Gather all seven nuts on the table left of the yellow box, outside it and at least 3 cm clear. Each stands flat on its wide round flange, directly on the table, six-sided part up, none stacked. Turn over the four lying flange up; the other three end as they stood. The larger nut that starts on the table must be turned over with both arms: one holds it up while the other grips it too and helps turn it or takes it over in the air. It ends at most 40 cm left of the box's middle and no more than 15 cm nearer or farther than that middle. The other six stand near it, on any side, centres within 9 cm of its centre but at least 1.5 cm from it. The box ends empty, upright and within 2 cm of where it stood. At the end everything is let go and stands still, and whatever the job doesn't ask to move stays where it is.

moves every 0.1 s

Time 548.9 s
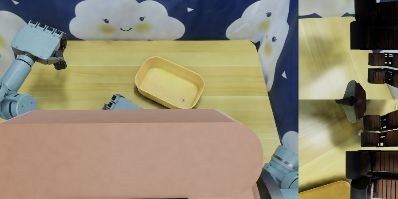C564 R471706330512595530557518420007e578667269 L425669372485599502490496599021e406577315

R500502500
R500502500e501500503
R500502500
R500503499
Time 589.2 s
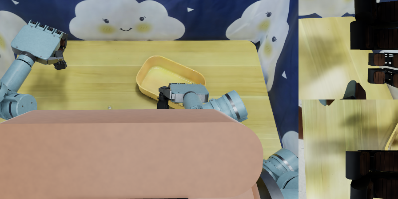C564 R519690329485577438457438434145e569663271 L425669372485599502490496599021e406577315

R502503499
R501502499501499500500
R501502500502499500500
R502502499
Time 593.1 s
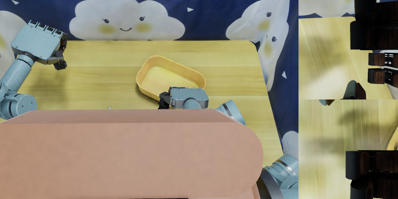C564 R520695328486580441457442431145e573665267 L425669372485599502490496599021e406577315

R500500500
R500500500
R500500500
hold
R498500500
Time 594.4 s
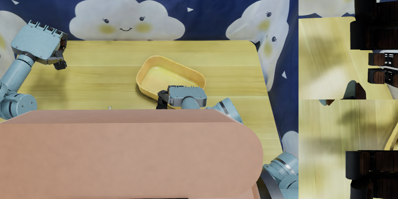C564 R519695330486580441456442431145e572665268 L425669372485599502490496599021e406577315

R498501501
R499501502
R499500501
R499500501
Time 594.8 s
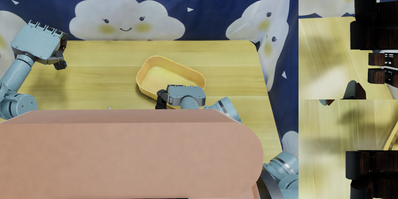C564 R518695330486580441456442431145e571664269 L425669372485599502490496599021e406577315

R498500501
R498500501
R499501501
R499501501
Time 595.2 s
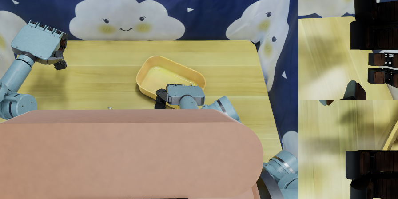C564 R518695331486580442456442431145e571664269 L425669372485599502490496599021e406577315

hold
hold
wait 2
R500498500
R500496500
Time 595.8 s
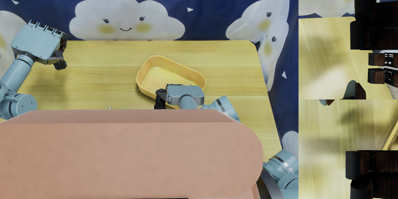C564 R518695331486580441456442432145e570664269 L425669372485599502490496599021e406577315

R500496501
R500496501
R500498502
R499499502
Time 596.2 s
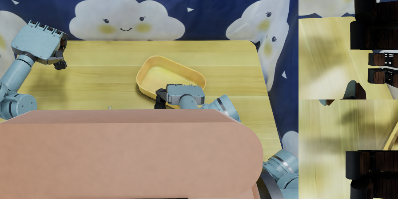C564 R518694331486579441456441432145e570664270 L425669372485599502490496599021e406577315

R499500502
R500500502
hold
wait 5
R499500502
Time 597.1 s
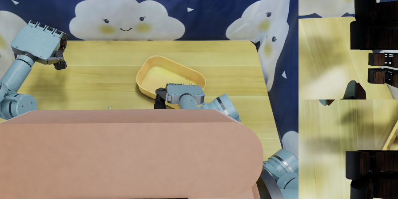C564 R518694331486579441456441432145e570663270 L425669372485599502490496599021e406577315

R499500503
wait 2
R500500501
hold
R500501500
hold
R500501500
hold
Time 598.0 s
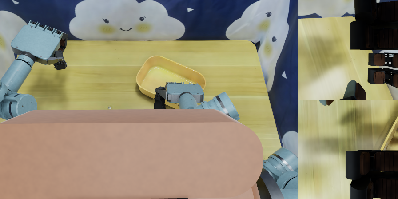C564 R517694332486579441456441432145e570663271 L425669372485599502490496599021e406577315

R500501501
R500502500
R500500500
R500500500
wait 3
R499501501
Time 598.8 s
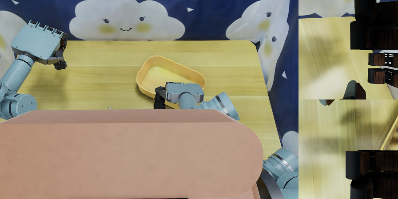C564 R517694332486579441456441432145e570663271 L425669372485599502490496599021e406577315

R498501501
R498500501
R498500501
hold
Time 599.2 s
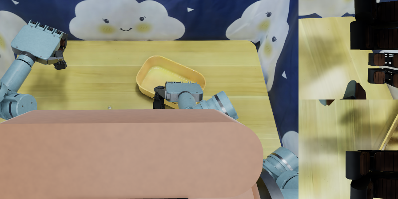C564 R517694333486580441456442432145e569663271 L425669372485599502490496599021e406577315

R498501500
R497501501
R498500501
R498500501
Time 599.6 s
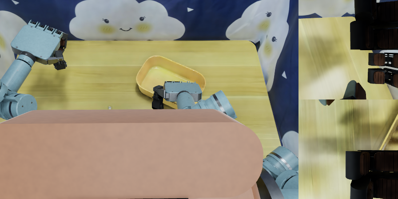C564 R516694333486580441456442432145e569663271 L425669372485599502490496599021e406577315

R498500501
R498500501
R498500501
R498500501
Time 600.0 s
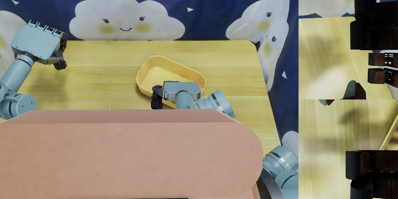C564 R515694334486579441456442432145e568662272 L425669372485599502490496599021e406577315

R497501501
R498501500
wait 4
R500500501
R499500502
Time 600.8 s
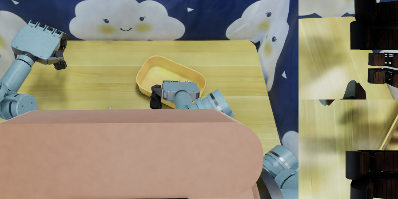C564 R514694334486580441456442431145e568662272 L425669372485599502490496599021e406577315

R499500502
R499500502
R499500502
R500500502
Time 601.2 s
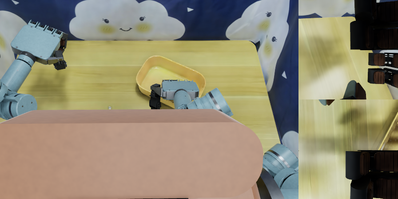C564 R514694335486580441456442431144e567662273 L425669372485599502490496599021e406577315

R499500502
hold
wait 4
R500498501
R500496501
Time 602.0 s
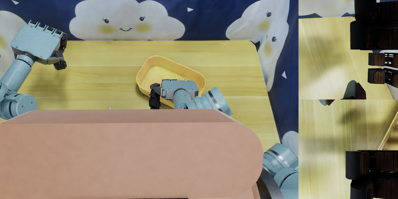C564 R514694335486579441456442432144e566661273 L425669372485599502490496599021e406577315

R499494502498503500500
R497492504497507501500
R496493506496509501500
R497495506496509501500
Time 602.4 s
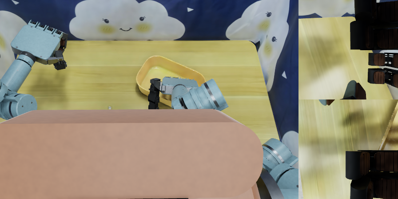C564 R513692337479576438450438440144e562658276 L425669372485599502490496599021e406577315

R497496505497508501500
R497497504496507501500
R497497504496506501500
R498497504497506501500
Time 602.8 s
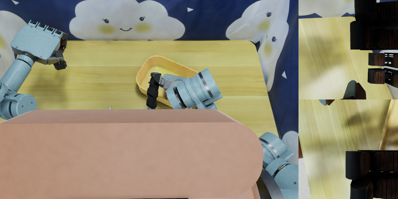C564 R512690339471572437445434450144e558654279 L425669372485599502490496599021e406577315

R498498504498506500500
R498499502499503500500e501495510
R499498502498502501500e502495511
R501498504498504500500
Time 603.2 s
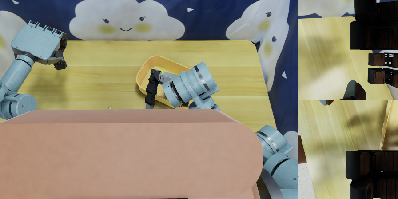C564 R511690340466570437442432455144e557651282 L425669372485599502490496599021e406577315

R499498503498504500500
R498498502498503500500
R498499502499503500500
R499499502499503500500
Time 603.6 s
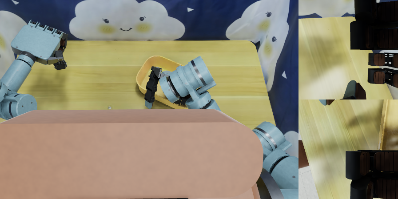C564 R511689341463568437440431460144e555649284 L425669372485599502490496599021e406577315

R499499502498503501500e502495509
R499499502e504496509
R501499502499502500500
R500499502499504500500
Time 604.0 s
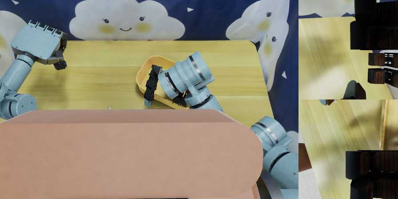C564 R510689341460566437439429464144e555647286 L425669372485599502490496599021e406577315

R499499502499504500500
R498500502498503500500
R499500502498503500500
R499499502499503500500
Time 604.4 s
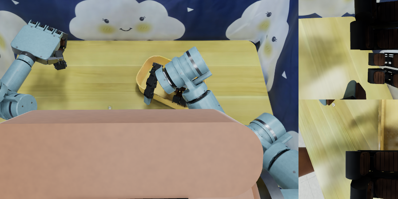C564 R510689342457565438437429469144e554645287 L425669372485599502490496599021e406577315

R499499502499503500500
hold
hold
hold
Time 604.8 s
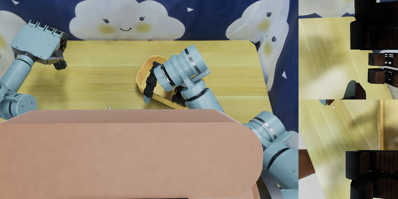C564 R510689343455565438437428471144e553644288 L425669372485599502490496599021e406577315

hold
R498503501
R497505502
R498504502
R499504501
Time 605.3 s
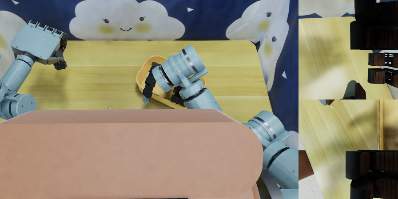C564 R509690343455565438436428471144e553644288 L425669372485599502490496599021e406577315

R500504500
R498503499
R496501499
R496500499
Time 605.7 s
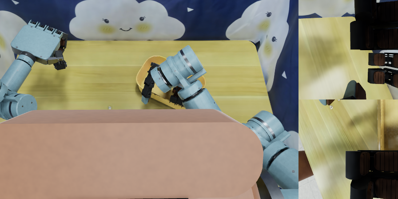C564 R508691343455565439436428471145e552644288 L425669372485599502490496599021e406577315

R498500499
R498500499
R497500499
R497500499
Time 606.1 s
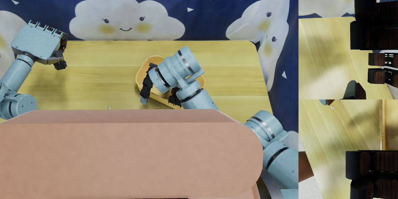C564 R507691343455565439436428471145e552643288 L425669372485599502490496599021e406577315

R498500499
R498500499
hold
R498500499
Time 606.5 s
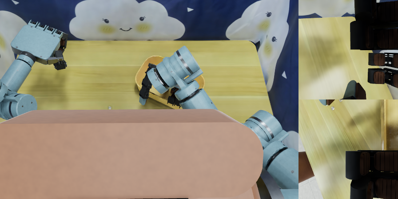C564 R506691342455565439436428471145e551643288 L425669372485599502490496599021e406577315

R498500499
R498500499e502499503
R498500499
R499500499
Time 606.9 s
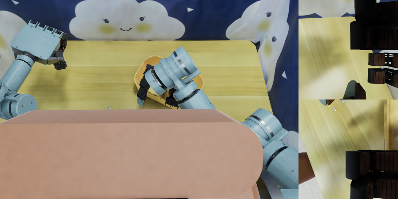C564 R504691342454564439437428471145e551642288 L425669372485599502490496599021e406577315

R499500498
R499500498
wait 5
R499500500
R498500500
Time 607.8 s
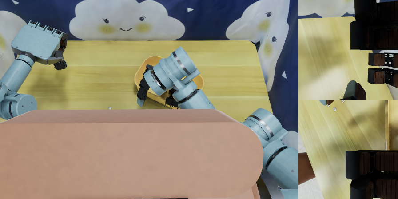C564 R504691341454565439437428472145e551642288 L425669372485599502490496599021e406577315

R497499499
R498500499
R498500499
R497500499
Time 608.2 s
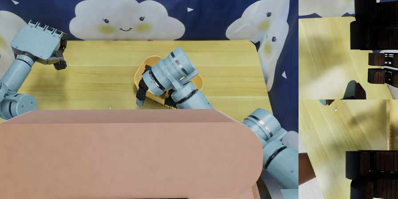C564 R504691341455565438436428471145e550642288 L425669372485599502490496599021e406577315

R497500499
R498500499
hold
R499500500
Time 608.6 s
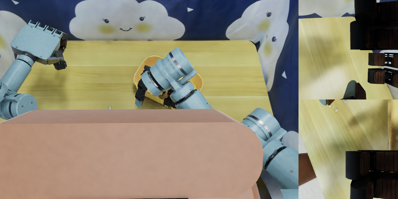C564 R503691340455565438436428472145e550642288 L425669372485599502490496599021e406577315

R498500499
R497500499
hold
hold
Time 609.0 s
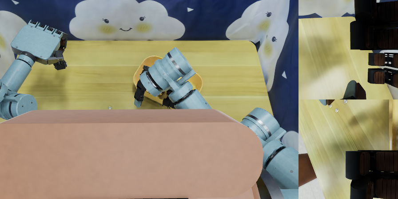C564 R502691340455565438436428472145e549641288 L425669372485599502490496599021e406577315

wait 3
R501501500
R502501500
R502501500
R501501499
R502501500
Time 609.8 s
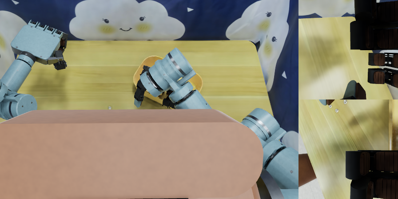C564 R502691340455565439437428471145e549642287 L425669372485599502490496599021e406577315

R502500500
R503500500
R503501500
R502501500
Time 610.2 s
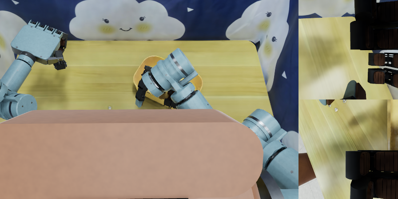C564 R503691340455565439437428471145e550642287 L425669372485599502490496599021e406577315

R501501500
R502501500
R503500500
R503500499
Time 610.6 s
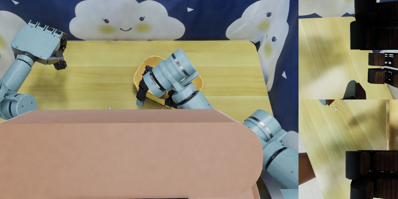C564 R504691340455565439437428471145e551643287 L425669372485599502490496599021e406577315

R502501499
R502501500
R503500500
hold
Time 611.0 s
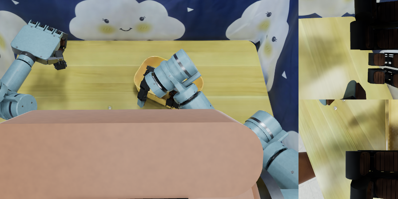C564 R505691340454565439437428471145e551644287 L425669372485599502490496599021e406577315

R502500500
R502501499
R502501499
R503500499e505502504
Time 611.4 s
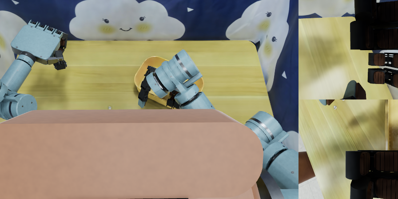C564 R505691340454565439437428471145e552644287 L425669372485599502490496599021e406577315

R503500500e506502504
R503500501
hold
hold
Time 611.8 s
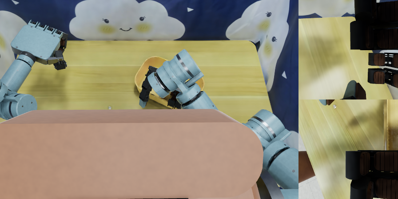C564 R506691340454565439437428471145e553644288 L425669372485599502490496599021e406577315

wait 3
R502500500
R503500500
R502500500
R502501500
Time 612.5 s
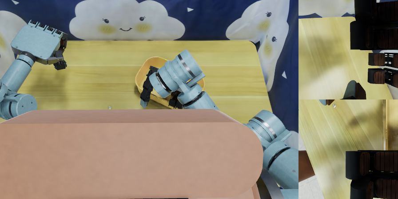C564 R507691340455565439437428471144e554645288 L425669372485599502490496599021e406577315

R502500500
R502500500
R502500501
R503500500
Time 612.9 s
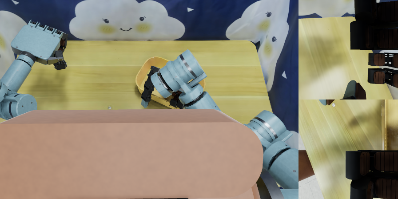C564 R508691340455565439437428471144e554645288 L425669372485599502490496599021e406577315

R503500500
R502500500
hold
hold
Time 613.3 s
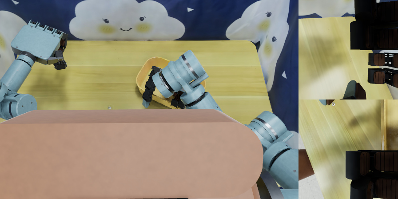C564 R509691340455565439437428471144e555646288 L425669372485599502490496599021e406577315

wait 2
R498498502498500497500
R495496502496500493500
R495496500498500496500
R495496498
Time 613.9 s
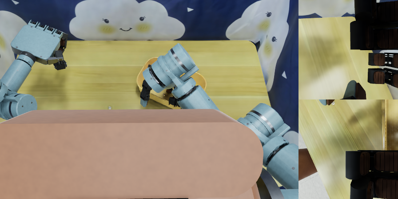C564 R508690340459565437432431473144e551641290 L425669372485599502490496599021e406577315

R497499497
R497499498
R497500498
R497500498
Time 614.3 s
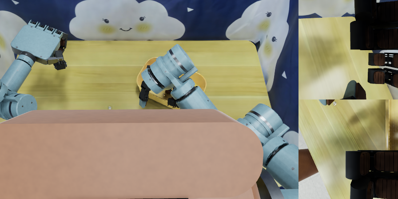C564 R507690339458565437433431473144e550641290 L425669372485599502490496599021e406577315

R497500499
R497500499
R498500499
R498500499
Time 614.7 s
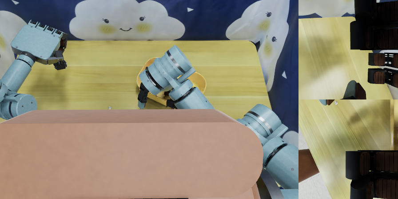C564 R506691338458565436433431474144e550640289 L425669372485599502490496599021e406577315

R498500499
R498500499
R498500500
R497499500
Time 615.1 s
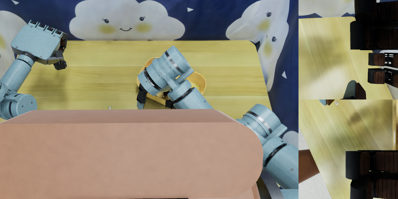C564 R505691338458565436433431474144e549640289 L425669372485599502490496599021e406577315

R497499499
R498500499
R498500499
R498500499
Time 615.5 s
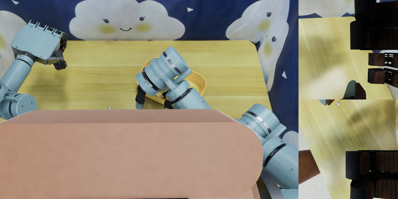C564 R504691337458565436433431474144e549640289 L425669372485599502490496599021e406577315

R498500499
hold
hold
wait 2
R500497501
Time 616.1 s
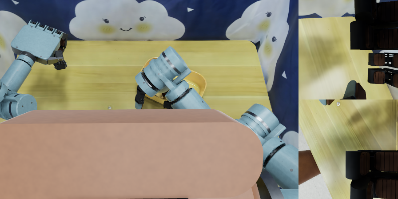C564 R504691337458565436433431474144e548639289 L425669372485599502490496599021e406577315

R501495502
R502494501501498500500
R504493499501496500500
R507498496503493502500
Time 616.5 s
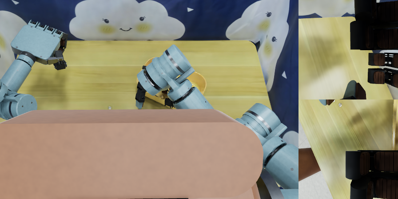C564 R504687338460566436434431471144e549640289 L425669372485599502490496599021e406577315

R509503494504490502500
R507504495503493501500
R506503497503494502500
R507503496503493502500
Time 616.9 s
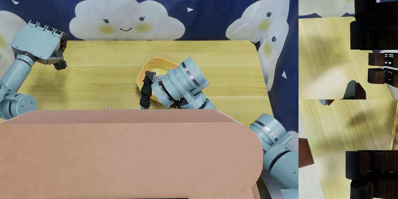C564 R507688335468568435441431457144e556648286 L425669372485599502490496599021e406577315

R508503495503493501500
R504502497502496501500
R504502498502497501500
R505501496502495501500
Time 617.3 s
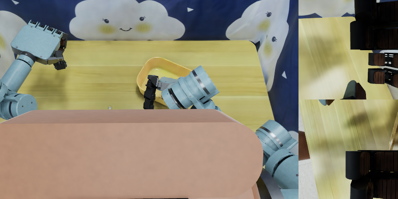C564 R510689334472570435446432450144e561653284 L425669372485599502490496599021e406577315

R505502496502495501500
R505502497502495501500
R504501498501496501500
R503502498501497501500
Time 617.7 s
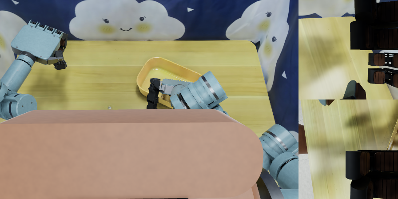C564 R511690333475571435451433445144e565656283 L425669372485599502490496599021e406577315

R503502498502497501500
R504501498502497500500
R503501498501497500500
R502501498501497501500
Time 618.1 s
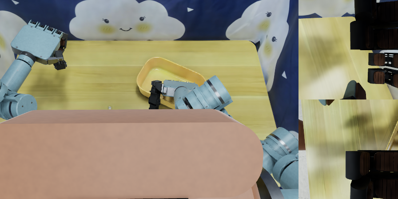C564 R513690332478573435454434441144e568658282 L425669372485599502490496599021e406577315

R503501498501497501500
R503501498
R502501499501498500500
hold
